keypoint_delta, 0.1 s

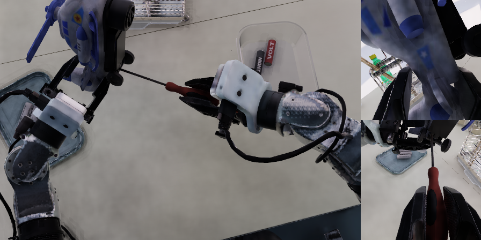R 14 542 232, -87 34 36, 33 -13 93, 18. L -120 551 281, 54 -17 83, 79 43 -43, 40. Camera 700, 0 94 33, 100 0 0

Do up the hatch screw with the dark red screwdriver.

R502496510498490500486502467 L505501500474483513539517480
